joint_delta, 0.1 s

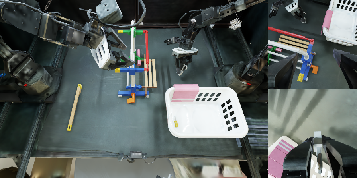R joints -36 2 44 36 56 -4, 51 -205 50, -46 19 -87, 48 -77 -42, 11. L joints -23 -8 10 40 54 -59, -70 27 307, 25 -73 -63, -94 -34 2, 59. Camera -399 -5 674, 50 2 -87, 1 -100 -2

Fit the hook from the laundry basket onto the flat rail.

R485519492523480473489 L500500500500500500501
